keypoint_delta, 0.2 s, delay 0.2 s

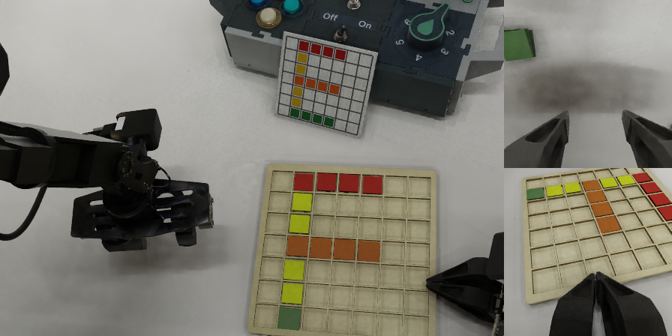R 110 711 183, -79 54 29, 35 1 94, 0. L -205 680 241, 0 100 0, 100 0 3, 46. Camera 729, -13 89 43, 99 14 0

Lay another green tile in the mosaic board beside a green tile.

R500501500501504500502504500 L447507538505499506497500494
